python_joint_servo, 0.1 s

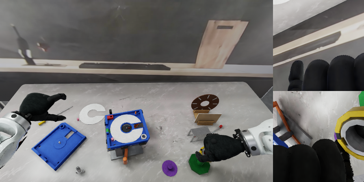R joints -52 -11 22 -93 -114 -19 -61, 349 -298 118, 12 -1 -99, -8 -100 0, 56, tips -15 -113 191, 1 -183 200, 2 -129 114, 45 -151 89, 21 -128 75. L joints 61 -2 -27 -115 28 25 18, 474 315 225, 38 -36 -85, 92 17 34, 68, tips -51 114 210, -45 192 197, -16 130 115, -2 131 104, 11 127 97. Camera 86 -10 711, 72 0 -70, 1 -100 1
right.servo_j([-0.916, -0.193, 0.382, -1.620, -1.993, -0.333, -1.066])
right.gripper.move(0.056)
right.move_thumb(-0.015, -0.113, 0.191)
right.move_index(0.001, -0.183, 0.200)
right.move_middle(0.002, -0.129, 0.114)
right.move_ring(0.045, -0.151, 0.089)
right.move_little(0.021, -0.128, 0.075)
left.servo_j([1.059, -0.038, -0.467, -2.010, 0.482, 0.438, 0.314])
left.gripper.move(0.068)
left.move_thumb(-0.051, 0.114, 0.210)
left.move_index(-0.045, 0.192, 0.197)
left.move_middle(-0.016, 0.130, 0.115)
left.move_ring(-0.002, 0.131, 0.104)
left.move_little(0.011, 0.127, 0.097)

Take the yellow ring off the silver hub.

right.servo_j([-0.856, -0.269, 0.379, -1.516, -2.144, -0.328, -1.261])
right.gripper.move(0.043)
right.move_index(0.001, -0.184, 0.200)
left.gripper.move(0.070)
left.move_index(-0.044, 0.192, 0.198)
